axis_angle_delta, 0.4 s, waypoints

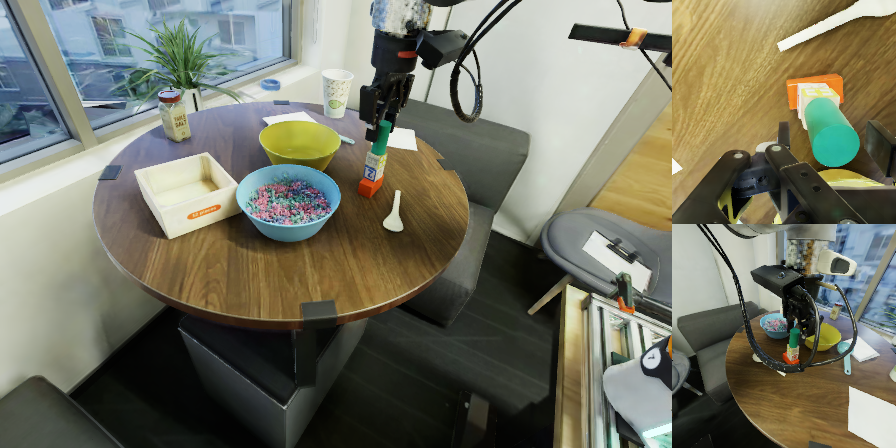R 611 -32 128, -2 0 -100, 12 99 0, 57. Camera 407 514 394, 34 -67 -66, -85 -52 10

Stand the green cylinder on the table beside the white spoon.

position: -0.3 0.0 0.4; rotation: -0.19 -0.41 0.89 1.0; gripper: 5.7
